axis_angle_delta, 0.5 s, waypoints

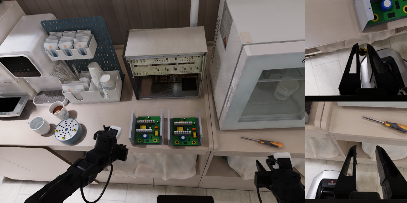R 211 -273 158, 82 4 -58, 5 -100 1, 27. L 300 226 96, 61 -18 -77, -28 -96 0, 10. Camera 0 6 845, 56 12 -82, 4 -99 -12

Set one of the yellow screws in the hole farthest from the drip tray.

right position: 0.0 0.0 0.0; rotation: 0.55 -0.84 -0.02 0.1; gripper: 2.9
left position: 0.2 -21.3 -1.7; rotation: 0.01 -0.05 -1.00 8.7; gripper: 0.5
